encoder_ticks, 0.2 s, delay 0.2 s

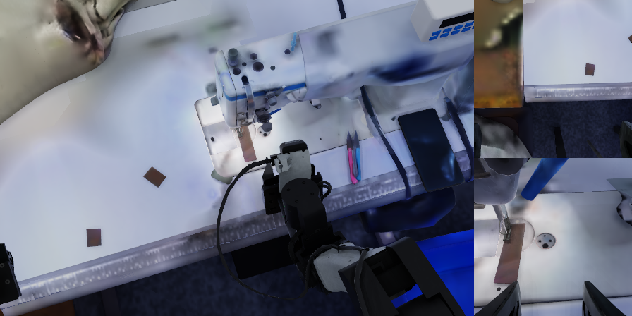R joints 9 97 23 47 12 5, 391 -200 51, 90 -6 -43, -6 -100 2, 44. L joints 12 77 99 -83 7 11, 277 269 306, 49 -1 -87, 0 -100 1, 98. Camera 51 -17 1045, 35 -10 -93, -28 -96 0
2155,3146,2308,2588,2185,2104,44,2188,2919,3169,1101,2125,2169,98

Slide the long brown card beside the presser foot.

2254,3310,2393,2682,2276,2144,44,2188,2919,3169,1101,2125,2169,98
